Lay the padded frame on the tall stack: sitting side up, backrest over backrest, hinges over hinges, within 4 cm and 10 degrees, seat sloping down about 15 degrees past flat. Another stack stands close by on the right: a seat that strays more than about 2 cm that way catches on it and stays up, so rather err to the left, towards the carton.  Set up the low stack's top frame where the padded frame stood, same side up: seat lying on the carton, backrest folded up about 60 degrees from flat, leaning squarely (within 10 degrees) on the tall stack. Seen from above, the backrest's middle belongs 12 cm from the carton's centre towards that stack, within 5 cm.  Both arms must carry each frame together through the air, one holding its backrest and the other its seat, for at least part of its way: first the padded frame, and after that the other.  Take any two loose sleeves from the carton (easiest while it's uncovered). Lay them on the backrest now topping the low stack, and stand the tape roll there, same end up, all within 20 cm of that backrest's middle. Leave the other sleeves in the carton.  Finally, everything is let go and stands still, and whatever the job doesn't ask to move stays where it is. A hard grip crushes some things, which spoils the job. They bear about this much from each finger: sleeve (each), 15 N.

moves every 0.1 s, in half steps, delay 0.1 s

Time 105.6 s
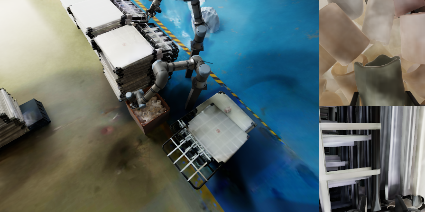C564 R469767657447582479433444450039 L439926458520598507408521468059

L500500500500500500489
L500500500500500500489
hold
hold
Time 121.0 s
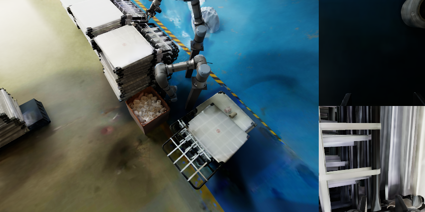C564 R469767657447582479433444450039 L516967504488599493551500414077

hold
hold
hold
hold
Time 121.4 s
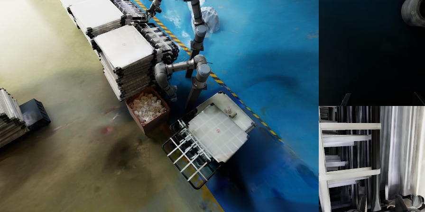C564 R469767657447582479433444450039 L515967504488599493551500414077

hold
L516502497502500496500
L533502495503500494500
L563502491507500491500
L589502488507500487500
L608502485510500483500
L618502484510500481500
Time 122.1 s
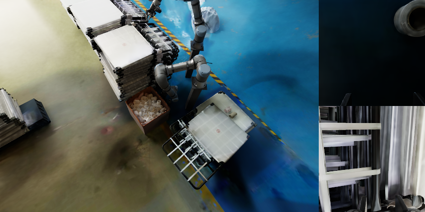C564 R469767657447582479433444450039 L522967503492600495551500414077

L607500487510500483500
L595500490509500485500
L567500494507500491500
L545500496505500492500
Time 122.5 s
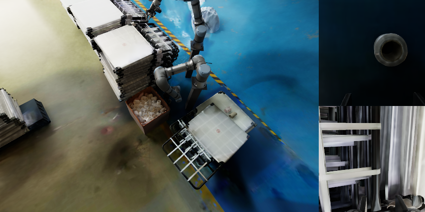C564 R469767657447582479433444450039 L534967501499600499551500414077

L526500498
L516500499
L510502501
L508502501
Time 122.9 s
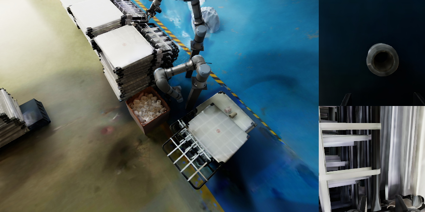C564 R469767657447582479433444450039 L537967501500600500551500414077

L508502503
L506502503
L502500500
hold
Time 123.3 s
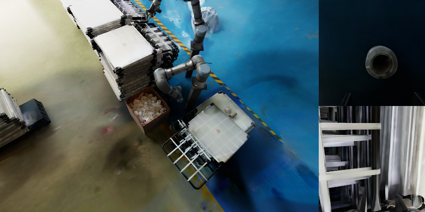C564 R469767657447582479433444450039 L538967501501600500551500414077

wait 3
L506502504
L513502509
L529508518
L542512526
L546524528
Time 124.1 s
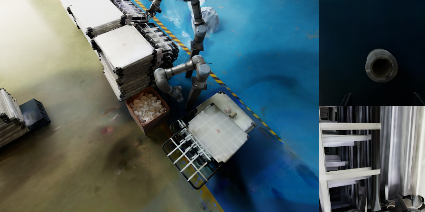C564 R469767657447582479433444450039 L540968503501600500551500414077

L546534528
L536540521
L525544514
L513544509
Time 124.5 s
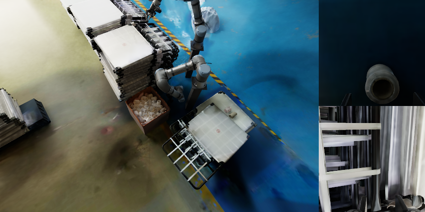C564 R469767657447582479433444450039 L545971505501600500551500414077

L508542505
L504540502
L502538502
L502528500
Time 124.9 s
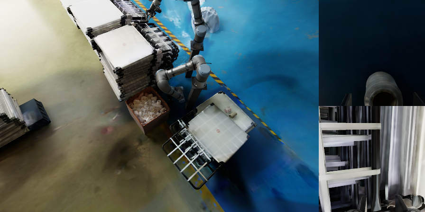C564 R469767657447582479433444450039 L546976506501600500551500414077

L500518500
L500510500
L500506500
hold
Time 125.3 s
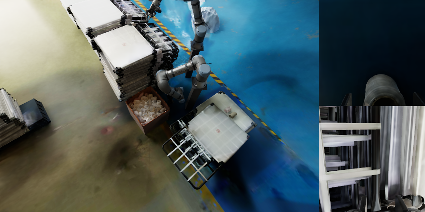C564 R469767657447582479433444450039 L546978506501600500551500414077

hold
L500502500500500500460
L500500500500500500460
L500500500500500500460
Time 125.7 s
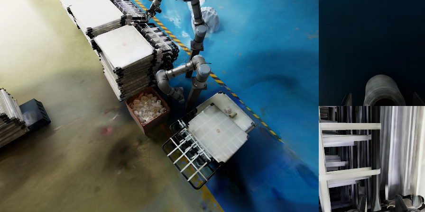C564 R469767657447582479433444450039 L546979506501600500551500414077

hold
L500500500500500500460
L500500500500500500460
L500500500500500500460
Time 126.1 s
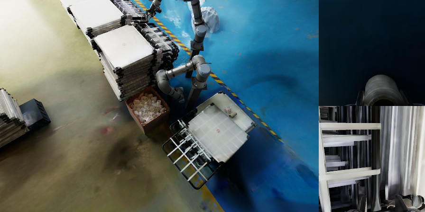C564 R469767657447582479433444450039 L546979506501600500551500414047

L500500500500500500460
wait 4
L498484500
L496468498
L492428495
L487392493
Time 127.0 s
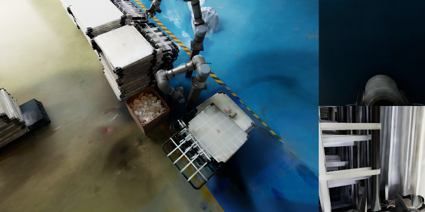C564 R469767657447582479433444450039 L546977506501600500551500414047

L481346490
L477312488
L475286486
L473272484
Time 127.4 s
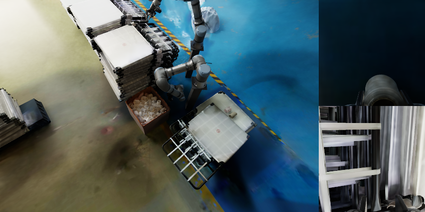C564 R469767657447582479433444450039 L544958505501600500551500414047

L473264484
L473260482
L468260475500496502490
L465262467500492502490
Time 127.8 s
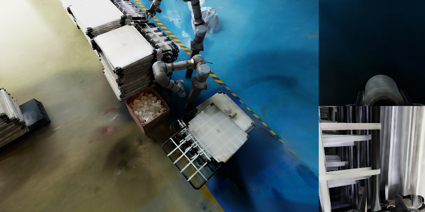C564 R469767657447582479433444450039 L539926502501600500551500414047

L454270450500484502490
L445276433500476500490
L438294406500464500490
L432308384500452500490
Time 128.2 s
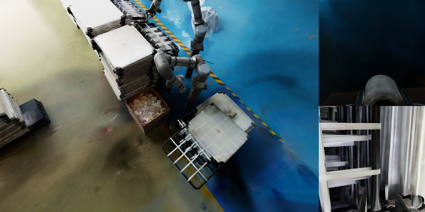C564 R469767657447582479433444450039 L532900494500600500559500419047

L451336349500438500490
L473358325500428500490
L511392304500420500490
L542418291500416500490
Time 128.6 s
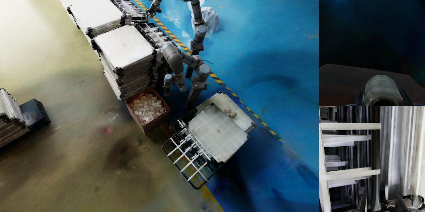C564 R469767657447582479433444450039 L528883478501600500576500435047

L572444287500414500490
L593462285500412500490
L608474288500412500490
L616482291500412500490
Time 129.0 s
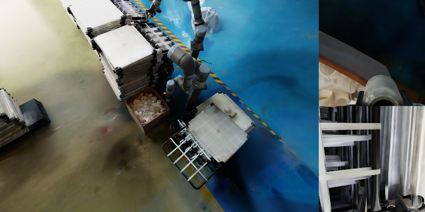C564 R469767657447582479433444450039 L536877452500600501594500467047

L630486296500410500490
L637488303500408500490
L652488314498406500490
L666488323498404500490
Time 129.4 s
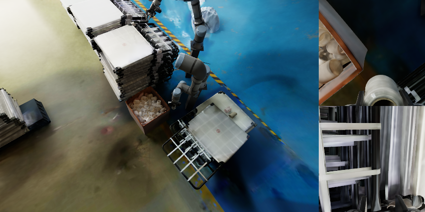C564 R469767657447582479433444450039 L553875424500600501600500509047

L682488341498402500490
L695488358500400500490
L709488381500398500490
L719488402500398500490
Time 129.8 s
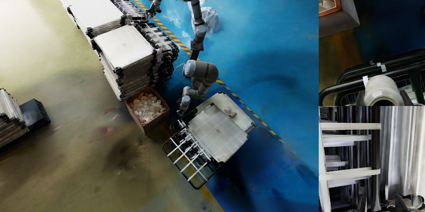C564 R469767657447582479433444450039 L576874407500600501587500549047

L729490427500400500490
L735490448500402500490
L739490472500404500490
L742490491500406500490
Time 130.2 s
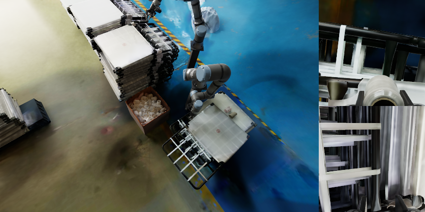C564 R469767657447582479433444450039 L604873399500600501560499580047

L740490510500406500490
L739492526500406498490
L735492548500408498490
L733492564500408498490
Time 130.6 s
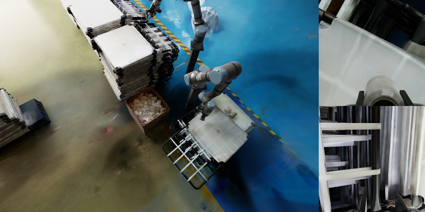C564 R469767657447582479433444450039 L629872400500600501530499595047

L723494589500412498490
L716494607500414496490
L702494632500418496490
L688494649500422496490
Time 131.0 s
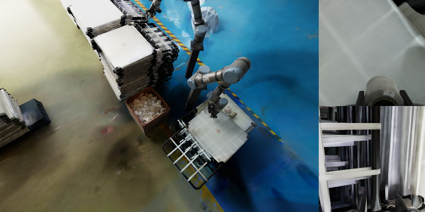C564 R469767657447582479433444450039 L656872410500600501494499600047

L674494667501426494490
L665496679501428494490
L653514680501432494490
L643532679500436496490
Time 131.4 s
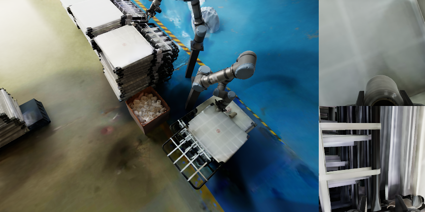C564 R469767657447582479433444450039 L680872433502600502460499592047

L612564644500450496490
L585592610500462498490
L554592571500476498490
L531584541500486498490
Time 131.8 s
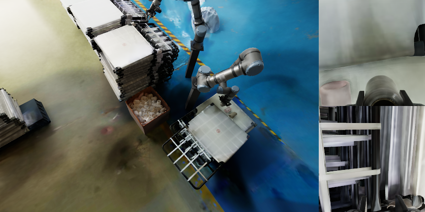C564 R469767657447582479433444450039 L691881447503600502444500583047

L516568521500492500490
L507554511
L503536506
L502522504
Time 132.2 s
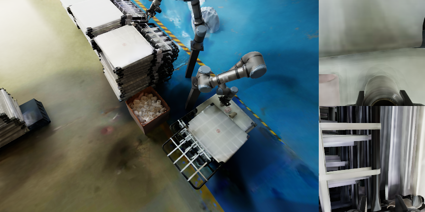C564 R469767657447582479433444450039 L693887449503600502442500582047

L502512502
L502506500
hold
hold
